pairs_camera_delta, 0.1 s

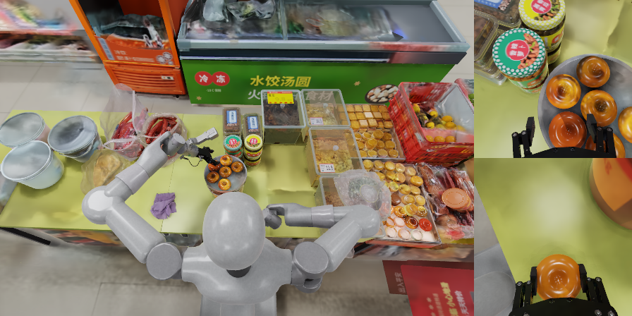R 14 318 1265, -51 23 83, 42 -78 47, 52. L -113 -5 1226, 58 18 79, 44 74 -50, 70. Camera 1284, -1 -52 -85

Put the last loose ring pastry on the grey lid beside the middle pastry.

R: position x=+0 y=+0 z=+0 grip=-41 | L: position x=-62 y=+13 z=-22 rotation rx=+1.1 ry=+1.8 rz=-1.7 grip=+1
